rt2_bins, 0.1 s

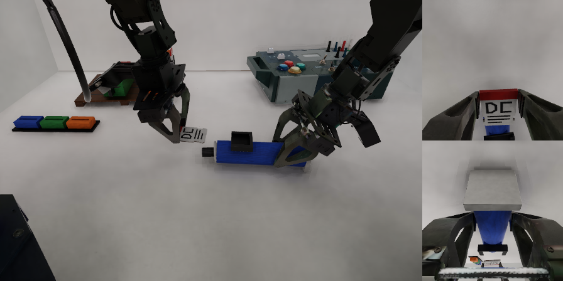R 250 -94 25, 4 49 -87, -100 9 0, 43. L 269 92 67, 4 -17 -99, 99 -15 6, 39. Camera -111 29 324, 80 1 -60, 0 -100 -1

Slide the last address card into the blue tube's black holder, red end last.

0 128 128 128 128 128 128 134 128 125 127 128 129 129 148
